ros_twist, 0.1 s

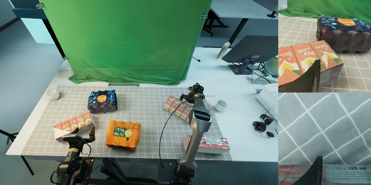R 475 -428 45, 13 -4 -99, -54 -84 -4, 92. L 180 291 139, 97 -1 -26, 2 -99 14, 99. Camera -103 -32 890, 62 0 -78, 4 -100 3

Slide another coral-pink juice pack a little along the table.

right_twist: {linear: {x: -0.042, y: 0.010, z: 0.005}, angular: {x: 0.03, y: 0.06, z: -0.25}}
right_gripper: {position: 0.092}
left_twist: {linear: {x: 0.000, y: 0.000, z: 0.000}, angular: {x: 0.00, y: 0.00, z: 0.00}}
left_gripper: {position: 0.099}
